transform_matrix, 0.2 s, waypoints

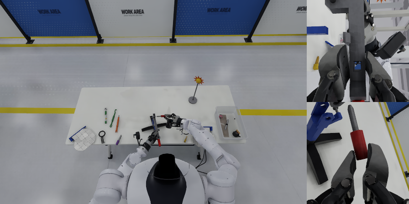R 537 -28 172, 49 83 -28, 73 -21 65, 17. L 391 41 189, 83 -56 -5, 2 -6 100, 22. Camera -94 26 1335, 55 3 -84, 2 -100 -3
right matrix: -0.483 0.726 0.490 0.537 0.522 -0.211 0.827 -0.028 0.703 0.655 -0.277 0.172; gripper: 0.017
left matrix: 0.562 0.016 0.827 0.391 0.826 -0.063 -0.560 0.041 0.043 0.998 -0.048 0.189; gripper: 0.022

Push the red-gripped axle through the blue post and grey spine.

right matrix: -0.474 0.728 0.496 0.537 0.523 -0.221 0.823 -0.028 0.708 0.650 -0.276 0.172; gripper: 0.000
left matrix: 0.560 0.020 0.828 0.390 0.827 -0.066 -0.558 0.041 0.044 0.998 -0.054 0.179; gripper: 0.000
